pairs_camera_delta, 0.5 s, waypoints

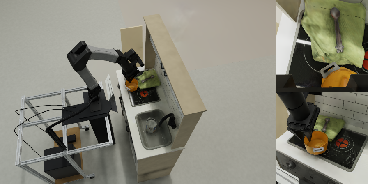R -62 -83 1386, 35 40 85, 43 74 -52, 33. Camera 1135, 0 -57 -82

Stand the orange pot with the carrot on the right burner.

position x=+1 y=-1 z=+0 rotation rx=+0.1 ry=+0.1 rz=-0.1 grip=-33
